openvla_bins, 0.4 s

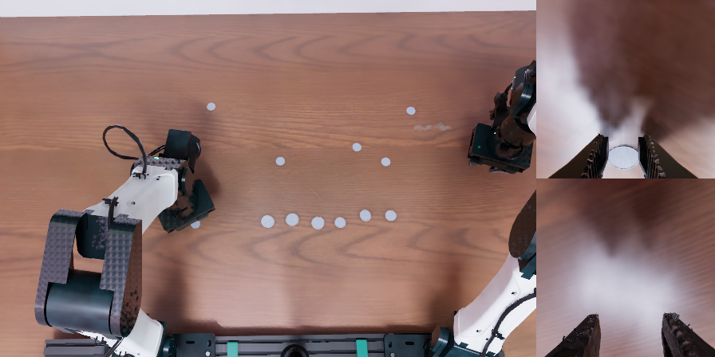R 428 -29 897, 3 35 94, 95 29 -14, 38. L -157 78 926, 3 34 94, 88 -45 14, 15. Camera 906, -4 -33 -94

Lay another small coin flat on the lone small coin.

128 128 128 128 128 128 102 127 112 122 139 128 129 72
